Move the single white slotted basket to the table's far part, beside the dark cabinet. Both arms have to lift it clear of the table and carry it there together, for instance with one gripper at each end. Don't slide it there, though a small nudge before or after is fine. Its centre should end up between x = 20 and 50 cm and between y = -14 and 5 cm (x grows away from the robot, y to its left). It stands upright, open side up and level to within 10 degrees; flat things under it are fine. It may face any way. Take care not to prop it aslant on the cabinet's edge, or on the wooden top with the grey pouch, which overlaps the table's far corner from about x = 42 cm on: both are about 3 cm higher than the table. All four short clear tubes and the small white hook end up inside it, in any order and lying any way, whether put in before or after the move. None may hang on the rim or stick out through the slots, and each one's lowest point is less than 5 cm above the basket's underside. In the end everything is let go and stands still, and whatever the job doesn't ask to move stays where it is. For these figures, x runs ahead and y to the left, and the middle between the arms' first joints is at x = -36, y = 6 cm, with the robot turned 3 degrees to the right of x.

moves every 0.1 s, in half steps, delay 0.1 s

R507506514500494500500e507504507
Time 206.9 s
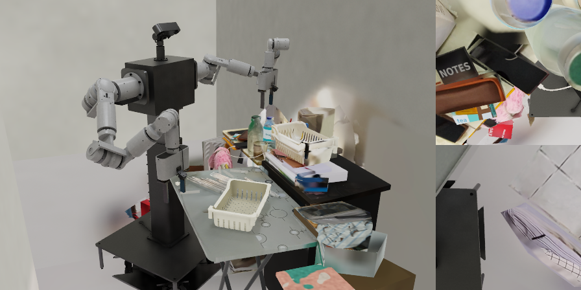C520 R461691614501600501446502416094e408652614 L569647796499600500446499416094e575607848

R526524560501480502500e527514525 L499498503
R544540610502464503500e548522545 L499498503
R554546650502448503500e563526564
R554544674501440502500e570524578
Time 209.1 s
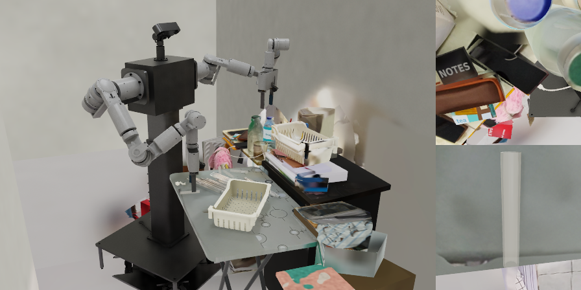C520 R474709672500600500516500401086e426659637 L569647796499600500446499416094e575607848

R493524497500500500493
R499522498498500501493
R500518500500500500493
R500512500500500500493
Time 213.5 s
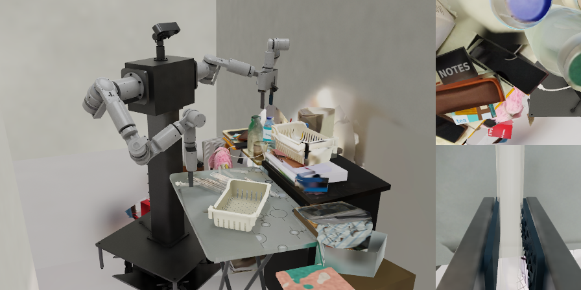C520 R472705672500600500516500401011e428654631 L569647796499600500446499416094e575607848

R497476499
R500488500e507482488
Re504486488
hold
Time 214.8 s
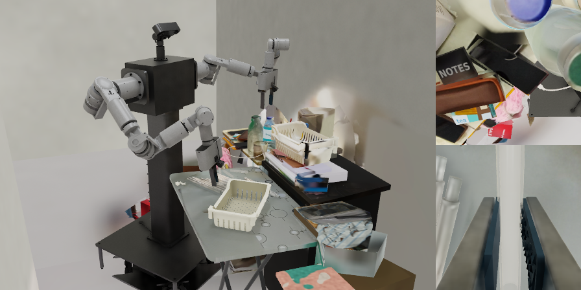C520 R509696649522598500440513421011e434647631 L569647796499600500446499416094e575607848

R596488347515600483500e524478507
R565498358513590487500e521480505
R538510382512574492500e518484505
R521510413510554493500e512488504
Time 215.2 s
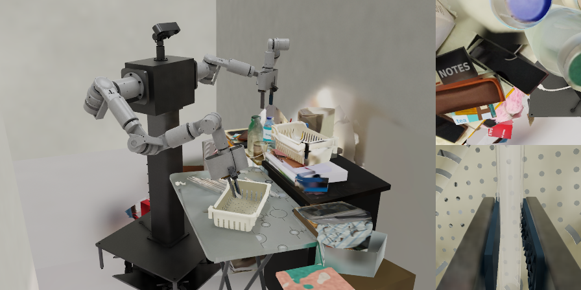C520 R524696618528596492406526479011e438644633 L569647796499600500446499416094e575607848

R509506453505530497500e506494501
R501502484502510499500e503496501
hold
hold
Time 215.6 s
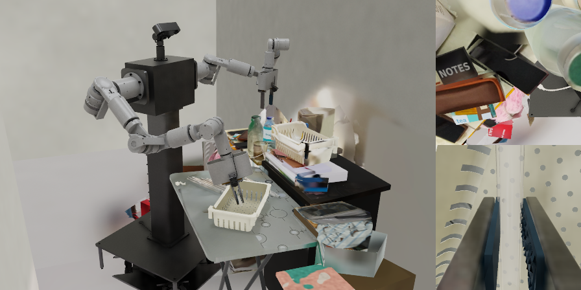C520 R525696612529595490404528493011e439643633 L569647796499600500446499416094e575607848

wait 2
R503512498
R506524498
R506526498
R503516498
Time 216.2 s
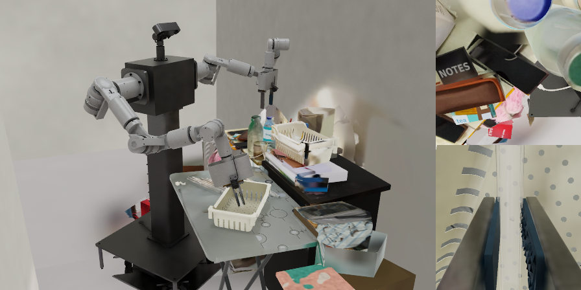C520 R526700612529595490404529493011e439643634 L569647796499600500446499416094e575607848

R503516498
R505524497
R503528498
R502516499
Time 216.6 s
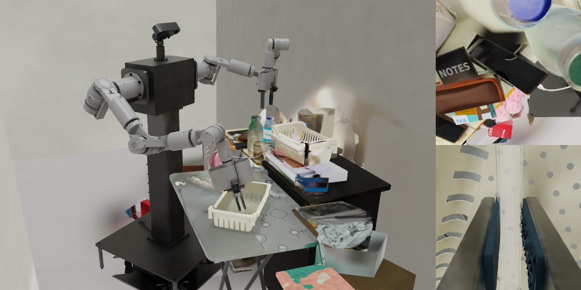C520 R527704611529595490404529493011e439644634 L569647796499600500446499416094e575607848

R500516500
R501522502
R500524500
R500522500
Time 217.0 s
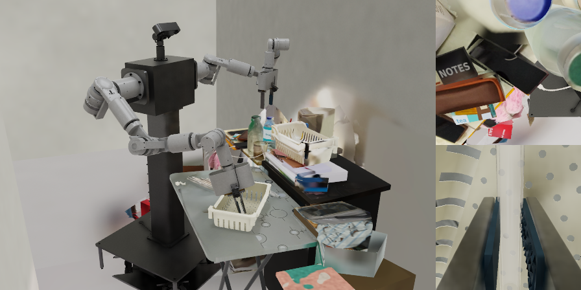C520 R527708611529595490404529493011e439645635 L569647796499600500446499416094e575607848

R500512500500500500514
R500502500500500500514
R501500502500498500506
hold
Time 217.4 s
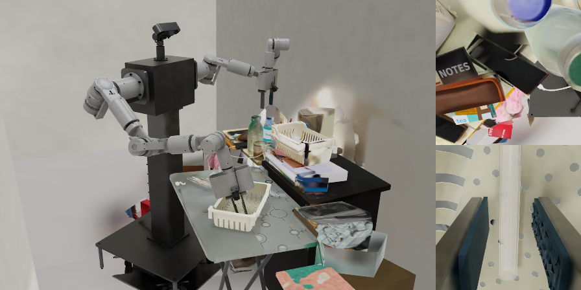C520 R527710611529595490404529493024e439646635 L569647796499600500446499416094e575607848

hold
hold
R498488501
R496476501
R496472501
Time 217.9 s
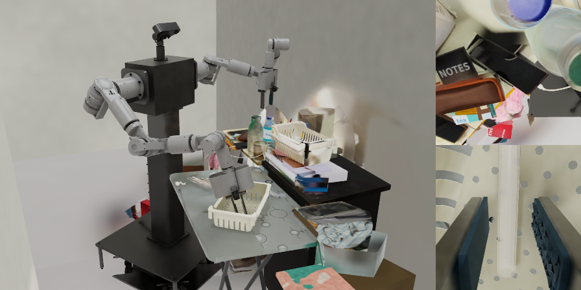C520 R527708612529595490404528492024e439646635 L569647796499600500446499416094e575607848

R498472501
R498474501
R498478501
R494478502500500500520
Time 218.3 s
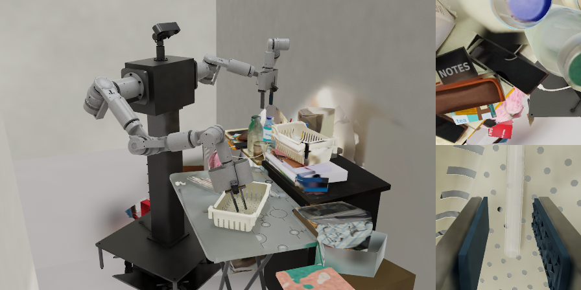C520 R526703612529595490404528492024e439645634 L569647796499600500446499416094e575607848

R491476504500500500520
R489476505500500500510
R489476505
R491480504
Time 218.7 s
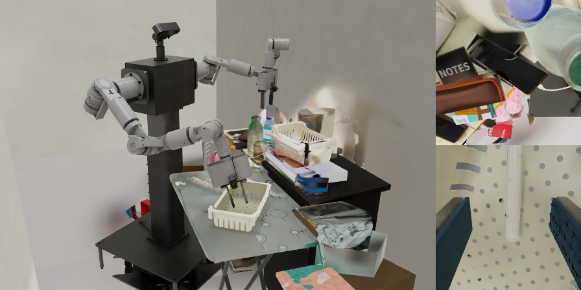C520 R524697613529595490404529492044e438644633 L569647796499600500446499416094e575607848

R496492501
hold
hold
hold
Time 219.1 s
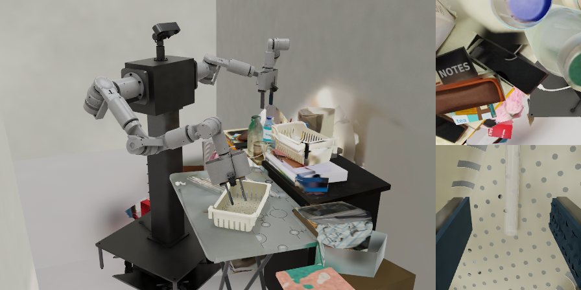C520 R524696613529595490405529492044e438644633 L569647796499600500446499416094e575607848

R503496508500496500500e500500500
R511488534494482499500e501500502
R516478569491464497500e499500503
R515474604486446497500e499500503
R505476635483432500500e499498503
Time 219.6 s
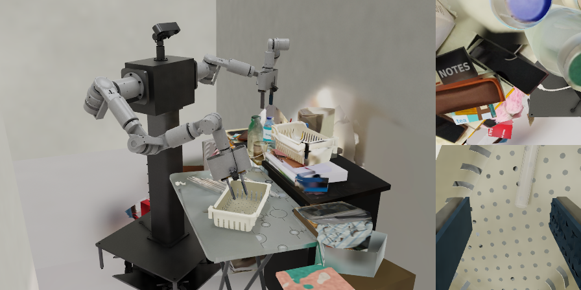C520 R526692627533594492410528466044e438644633 L569647796499600500446499416094e575607848

R486484660481420501500e499498503
R457498677481410504500e498498501
R420514683480404509500e499496498
R383530672480400514500e499494498
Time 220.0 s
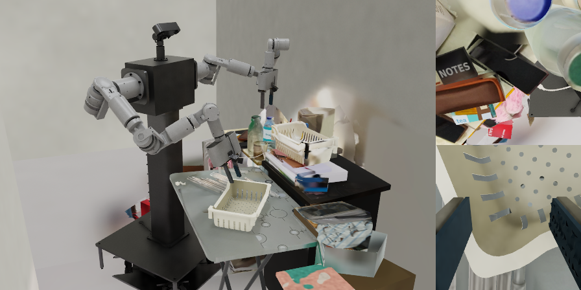C520 R517691664532595500451517414044e438643633 L569647796499600500446499416094e575607848

R353540649481400518500e498494497
R327548619481404522500e501492497
R322546583483410524500e501492497
R330540549484420523500e501492497
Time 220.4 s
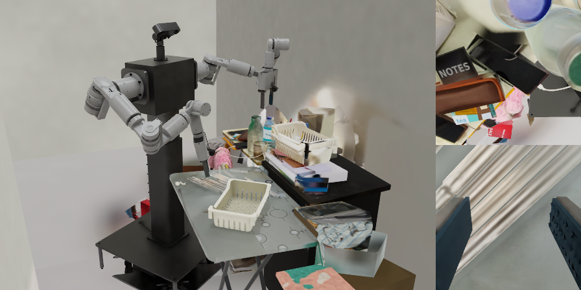C520 R481701691514599505522502402044e437642632 L569647796499600500446499416094e575607848

R350532522487436523500e499494496
R388522506491454518500e501494497
R435512501495474511500e501496497
R477502499498490504500e500498500
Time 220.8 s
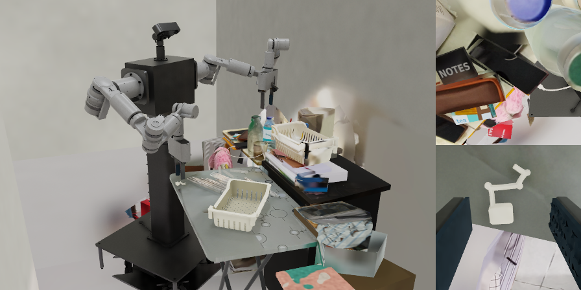C520 R456706694499600500555501417044e437641631 L569647796499600500446499416094e575607848

hold
hold
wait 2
R500512500
R500524500500502500500
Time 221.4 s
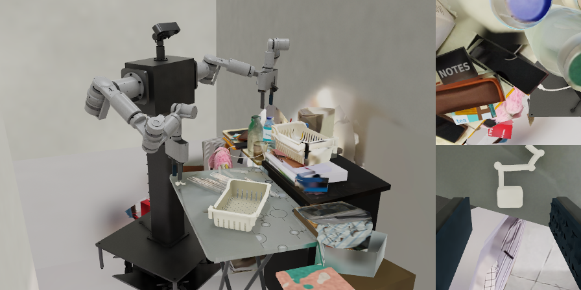C520 R456706694500600500557500418044e437641631 L569647796499600500446499416094e575607848

R500528500
R500518500
R500514500e502490492
R500520500e502488492
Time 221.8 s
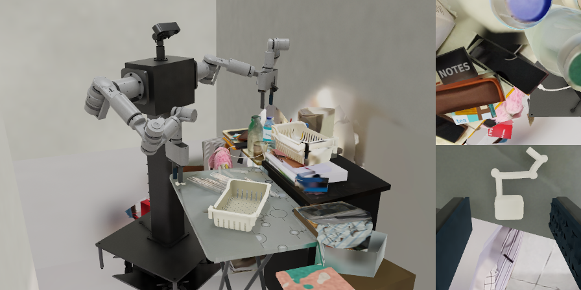C520 R456711694499600500556500417044e436643631 L569647796499600500446499416094e575607848

R499518498
R500512500
R500510500
R500508500
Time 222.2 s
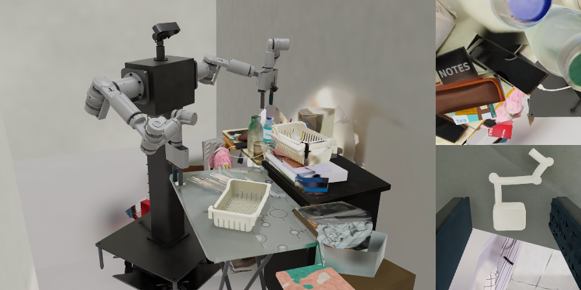C520 R456714694500600500556500417044e436642630 L569647796499600500446499416094e575607848

R500504500500500500495e504488495
R500500500500500500495e504488495
R500500500499500498493
R500500500500500500493
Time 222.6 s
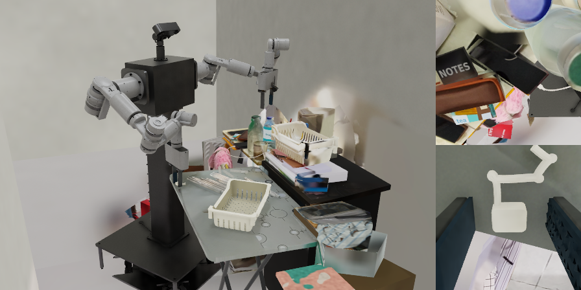C520 R456715694500600499556500417037e436641630 L569647796499600500446499416094e575607848

R500500500500500500493
R499500498500500500493
R500500500500500500493
R500500500500500500493
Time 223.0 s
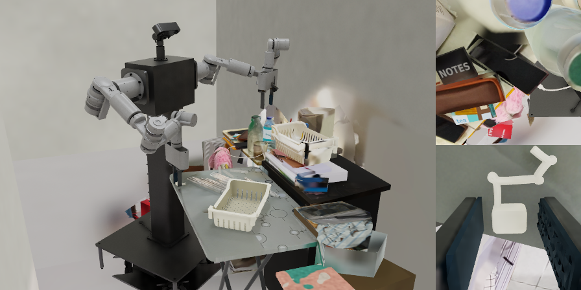C520 R456715694500600500556500417028e436641630 L569647796499600500446499416094e575607848

R500500500500500500493
R500500500500500500493
R500500500500500500493
R500500500500500500493
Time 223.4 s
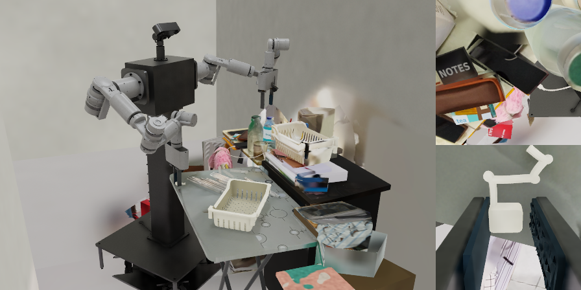C520 R456715694500600500556500417021e436641630 L569647796499600500446499416094e575607848

R500500500500500500495
R500500500500500500495
R500490500500500500507
R500478500
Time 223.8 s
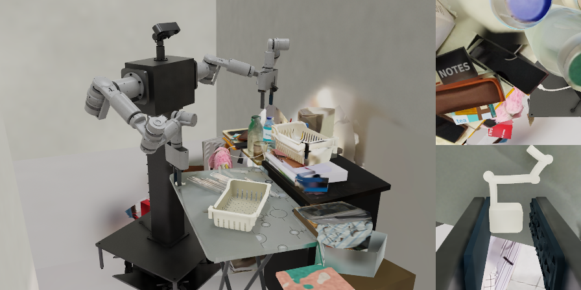C520 R456714694499600500556500417021e437641630 L569647796499600500446499416094e575607848

R500474500
R500472500
R502472499e515466494
R500474500e514462493
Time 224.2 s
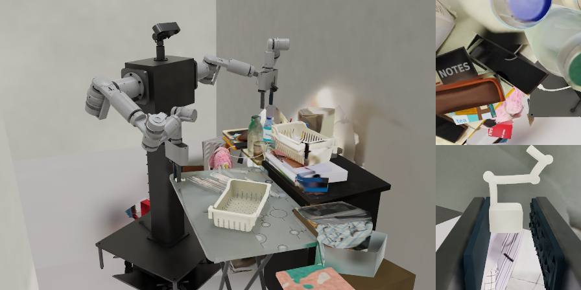C520 R456708694499600500555500417021e438637630 L569647796499600500446499416094e575607848

R500474500
R502486499
hold
hold
